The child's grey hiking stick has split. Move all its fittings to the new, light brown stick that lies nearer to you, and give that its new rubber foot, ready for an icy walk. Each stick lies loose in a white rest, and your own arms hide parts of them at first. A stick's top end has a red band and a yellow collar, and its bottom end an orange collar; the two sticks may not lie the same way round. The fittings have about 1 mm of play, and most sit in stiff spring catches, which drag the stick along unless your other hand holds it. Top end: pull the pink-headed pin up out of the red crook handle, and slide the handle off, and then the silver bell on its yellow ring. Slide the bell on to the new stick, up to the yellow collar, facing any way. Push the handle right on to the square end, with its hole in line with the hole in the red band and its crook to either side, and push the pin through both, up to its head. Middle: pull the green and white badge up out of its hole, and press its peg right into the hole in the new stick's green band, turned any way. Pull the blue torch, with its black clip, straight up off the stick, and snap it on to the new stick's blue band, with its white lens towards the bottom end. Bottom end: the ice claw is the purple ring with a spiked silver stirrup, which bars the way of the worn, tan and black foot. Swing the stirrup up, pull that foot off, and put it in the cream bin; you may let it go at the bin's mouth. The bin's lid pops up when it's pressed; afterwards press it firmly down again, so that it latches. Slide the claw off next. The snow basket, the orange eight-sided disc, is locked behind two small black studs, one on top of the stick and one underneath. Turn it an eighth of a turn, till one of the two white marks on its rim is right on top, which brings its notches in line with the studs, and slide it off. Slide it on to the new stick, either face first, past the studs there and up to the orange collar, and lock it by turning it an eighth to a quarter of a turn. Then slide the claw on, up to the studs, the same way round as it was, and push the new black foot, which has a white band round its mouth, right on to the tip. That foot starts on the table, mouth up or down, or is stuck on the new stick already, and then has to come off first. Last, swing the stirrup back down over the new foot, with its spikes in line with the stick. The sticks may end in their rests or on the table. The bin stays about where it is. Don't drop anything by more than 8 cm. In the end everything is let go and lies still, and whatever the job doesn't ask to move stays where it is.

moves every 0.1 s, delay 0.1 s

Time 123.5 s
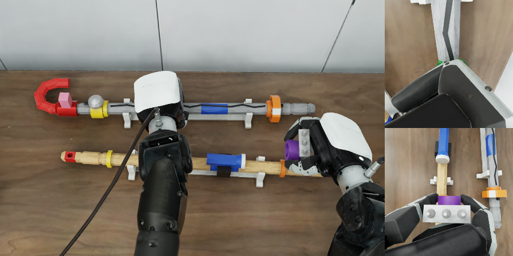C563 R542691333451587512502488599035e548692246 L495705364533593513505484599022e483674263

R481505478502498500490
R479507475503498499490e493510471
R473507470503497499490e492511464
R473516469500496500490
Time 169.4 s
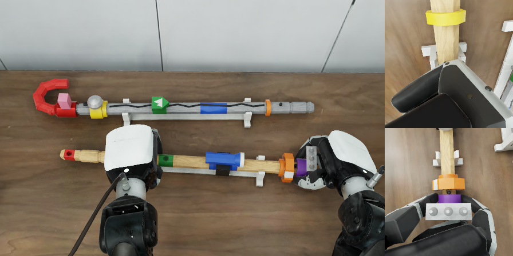C563 R552705332454589503511502599035e552693245 L484705336533593512510484598022e473692239

R501500499 L502501499
R504500499 L501501499
R505500499 L500501499
R504500499
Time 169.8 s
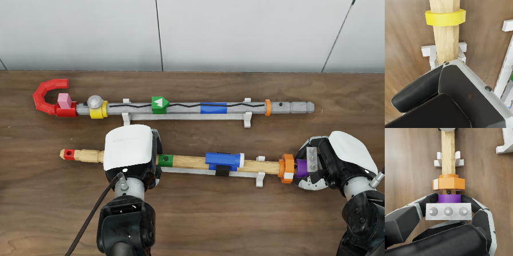C563 R552705331453588501509503600035e554693245 L484705335534593511511484598022e472692239

R502500500 L502500499
L502500499
L502500499
L502500499
L502500499
hold
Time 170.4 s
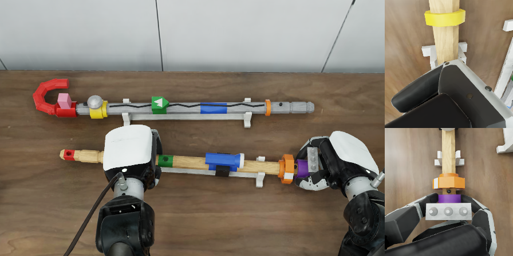C563 R553705331453588501508503600035e554693245 L484705335535593511511485598022e472692239

hold
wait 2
R501500500500500500540 L501500500500500500527
R501500500500500500540 L501500500500500500527
R501500500500500500531 L500501500500500500518
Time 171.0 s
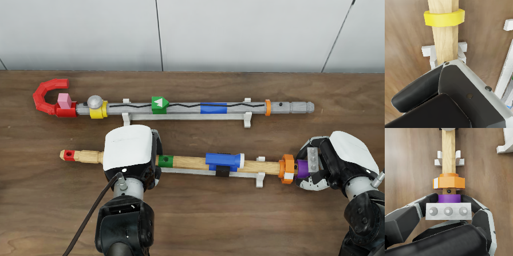C563 R553705331453588501508503600060e554693245 L484705335535593509512486598035e472692239

R499501499500499500509 L498499501501499500506
R498501499500499500505 L498499502
L498499501
R498501499 L498499501
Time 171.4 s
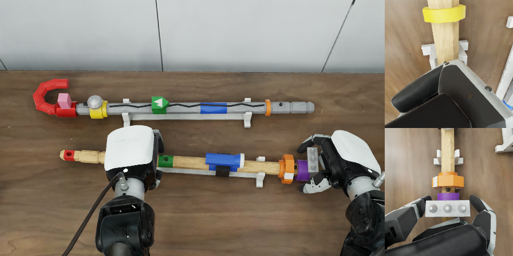C563 R553704332453588502508502600066e556693245 L485705335535593509513486598037e472692240

L497499501
R499500499 L497499501
L497499501
R507497499 L497492501
R514493499501500500500 L496485500
R524484498504501499500 L491475499501499500519
R527477497508500499500 L486467499502499499519
R526477493509500496489 L474472498503498497511
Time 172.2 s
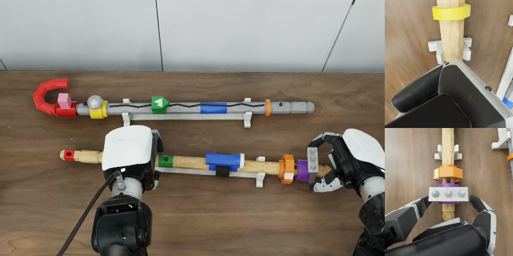C563 R559699331453588506507496600066e559693244 L484700333536593507514488598052e470692241

R525483488509501492489 L463482497503498495505
R516488488507501493495 L463492497502497497500
R512492486506500492500 L460497495501496497500
R512494483506500491500e515506477 L460500492501498495500
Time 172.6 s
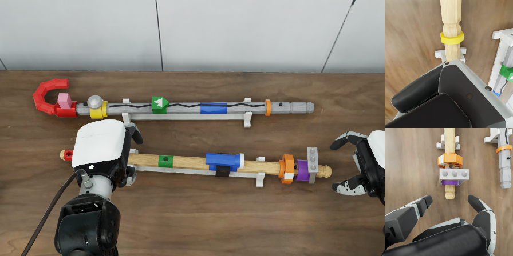C563 R567693327462591516507485599061e564694240 L473694332543590509513484598053e463693242

R513495481506501489500e517506474 L455501492501497496500
R513496479506501488500 L451502492500496496500
R512496479506500488500 L454501491500497495500
R512496479507500488500 L453501492500496496500
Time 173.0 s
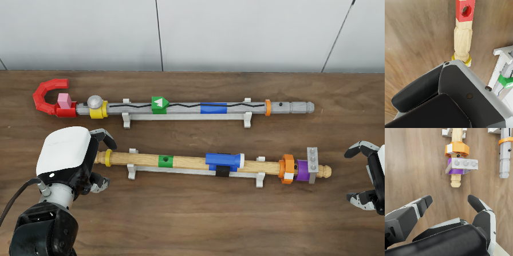C563 R571689321476594525504475597061e569696231 L460694329550586509512483598053e453695241

R512496479506501488500 L453502492500496496500
R512497479506501488500e512503469 L454502491500497496500
R511496480506500489500e513501469 L454503491500497496500
R509499483504500491500 L453503491500496496500
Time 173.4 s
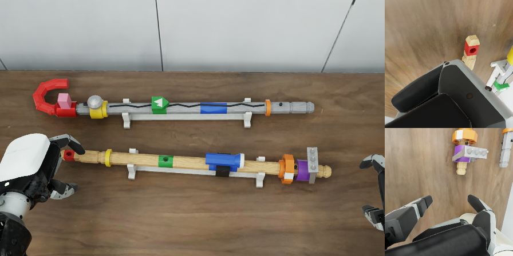C563 R576686314491593535500465594061e571698222 L445694326556582510510481598053e441696238

R508501487502500493500 L453503491499496496500
R505500490502500495500 L454503491499497496500e461496486
R503500493501500497500 L454503491500497495500e458494483
R501501496 L452505490499496496500
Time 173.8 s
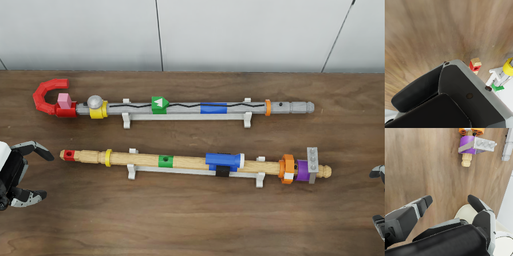C563 R578686310498593538497462593061e573698216 L431694323563577510509480598053e429695235

R500502499 L453505490499496496500
L455503491499497495500
L456502492499497495500e464488484
L459503492499497496500e465487483
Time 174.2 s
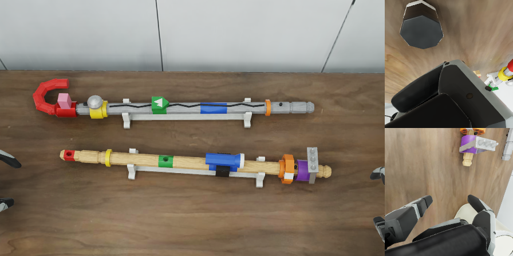C563 R578686310498593538497462593061e573698215 L417694320569571511506480598053e418692230

L467505493499497499500
L476506494498498499500
L480504496498498498500
L481503497498498498500e483491493
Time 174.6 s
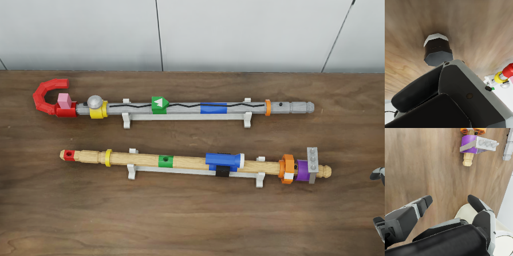C563 R578686310498593538497462593061e573698215 L408696318571570510504481598054e409689227

L483502497498498499500e483491492
L485504497498498500500
L488504498498498499500
L490503498
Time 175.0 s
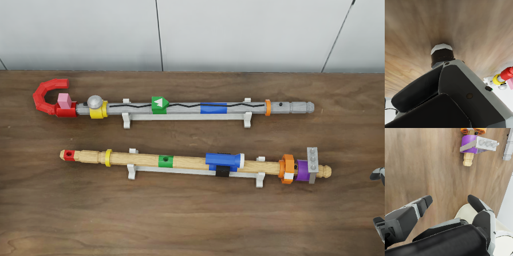C563 R578686310498593538497462593061e573698215 L403697317572568509503483599054e405686225

L492504499497499499500
L494506499495499499500
L495505500496498500500e490494498
L497502501e492495497
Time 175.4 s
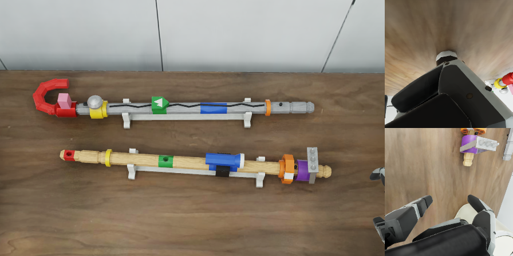C563 R578686310498593538497462593061e573698215 L402698316573568507503488599054e403685225

L497501501
L497501500
L497500501
L497500501
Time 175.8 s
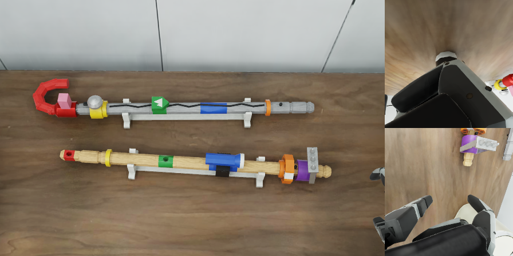C563 R578686310498593538497462593061e573698215 L402699316573569506503488599054e402684225

L498500501
L498499501
L498500500
L498500500
hold
L498500500
L498500500
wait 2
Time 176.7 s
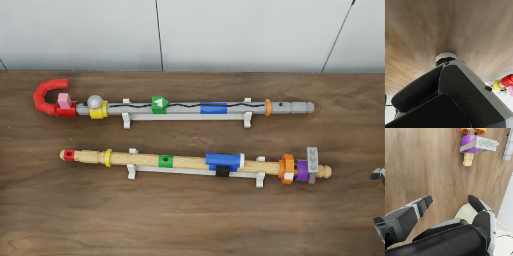C563 R578686310498593538497462593061e573698215 L401699316573568507502488599054e402684225

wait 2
L501506500
L502512501
L503511500
L505512499
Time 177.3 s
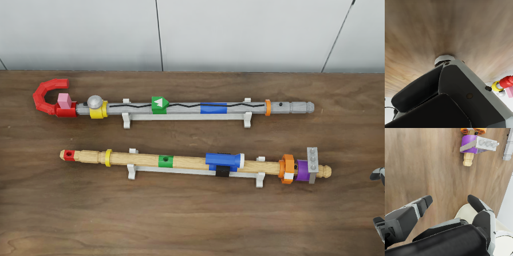C563 R578686310498593538497462593061e573698215 L401701317572569508501488599054e402685224

L505511500
L505511500
L505511500
L504509500
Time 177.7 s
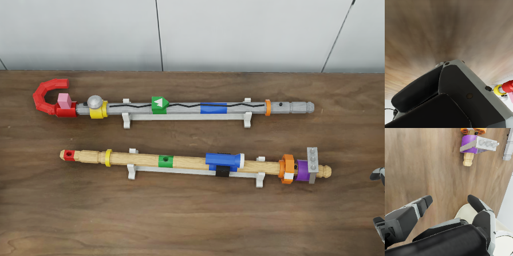C563 R578686310498593538497462593061e573698215 L402704317572569508501488599054e404686224

L504509500
L504509500
L504507499
L503505499
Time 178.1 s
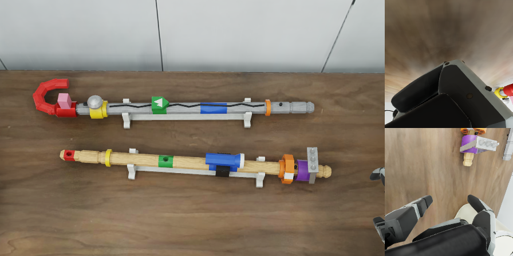C563 R578686310498593538497462593061e573698215 L402706317572569508501488599054e405686224

L502503500
L502503500500501499460
L503502500500501499460
L503501500500501500465
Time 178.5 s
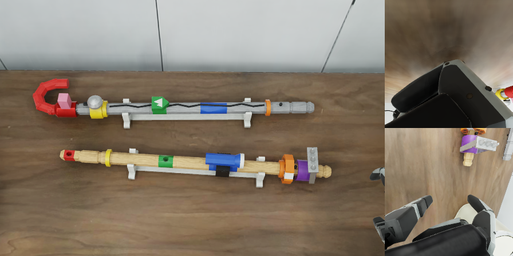C563 R578686310498593538497462593061e573698215 L402707317572568508501488599036e405687224

L502501500500501500468
L502501500500501500468
L503501500500501500468
L503501500
L502501501
L502501500
L503501500
L503501501
L502501500
L502501500
L503501500
L503501500
L503501500
L503501500
L502501500
L502501500
L502500501
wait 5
L502492500501500500490
L504483499
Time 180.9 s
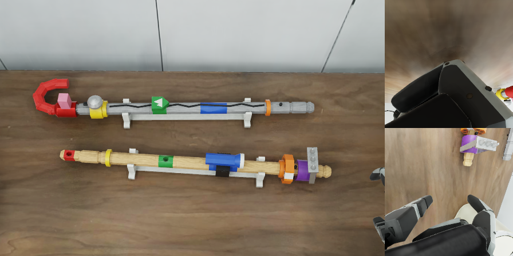C563 R578686310498593538497462593060e573698215 L403707317572569507501488599036e405687224

L516479499502502500490
L528480499503503500490
L523487499503502500490
L526496497501503500490
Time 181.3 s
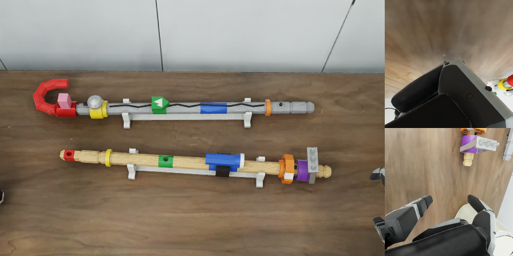C563 R578686310498593538497462593060e573698215 L411700317573568507505485599036e407688223

L530500497500503500490
L537499497501504500490
L539499497501504500490
L539499496501504500490
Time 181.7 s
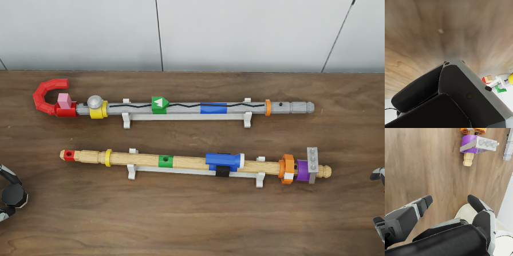C563 R578686310498593538497462593060e573698215 L423700315572569504509485598036e413691223

L538499496501504499490
L539499497501504499490
L538499497500504500490
L540499496500504500490
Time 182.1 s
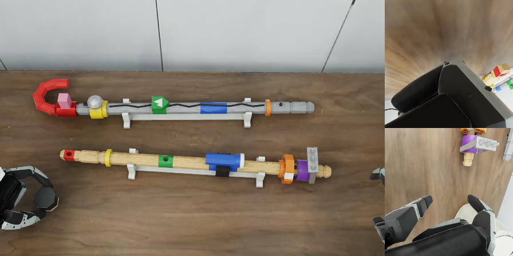C563 R578686310498593538497462593060e573698215 L438701314572569500515485598036e419694222

L526498498501503499490
L527498498501503499490
L530499498501503500490e523507504
L538497498501504499490e529507504
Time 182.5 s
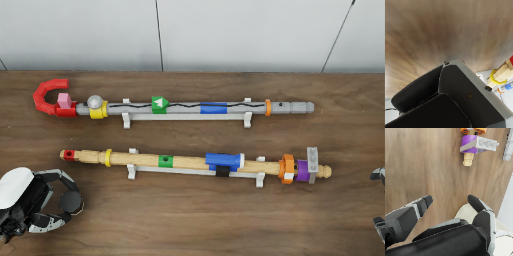C563 R578686310498593538497462593060e573698215 L448702312572570497518485597036e426696223

L541497498501504499490
L541495499502504499490
L540496498501505499490
L539497498501505499490
